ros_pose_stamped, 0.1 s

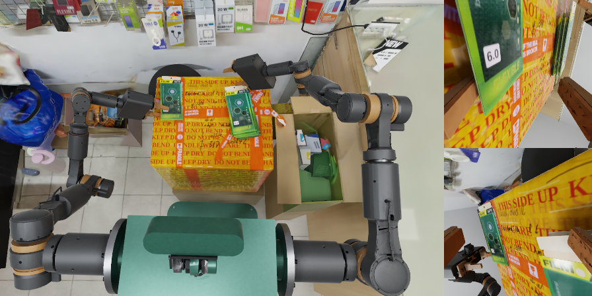R 629 -71 80, 22 74 -63, -19 -60 -78, 72. L 495 188 43, 8 -84 -53, 4 -53 85, 57. Camera 30 -41 1020, 32 0 -95, 3 -100 1
right_pose: {position: {x: 0.6289, y: -0.0713, z: 0.0804}, orientation: {x: -0.893, y: 0.134, z: -0.062, w: 0.425}}
right_gripper: {position: 0.0720}
left_pose: {position: {x: 0.4947, y: 0.1877, z: 0.0427}, orientation: {x: 0.874, y: 0.036, z: 0.024, w: 0.484}}
left_gripper: {position: 0.0569}

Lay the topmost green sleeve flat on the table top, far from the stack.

right_pose: {position: {x: 0.6289, y: -0.0714, z: 0.0773}, orientation: {x: -0.893, y: 0.134, z: -0.062, w: 0.425}}
left_pose: {position: {x: 0.4950, y: 0.1905, z: 0.0417}, orientation: {x: 0.888, y: 0.037, z: 0.022, w: 0.457}}
left_gripper: {position: 0.0565}
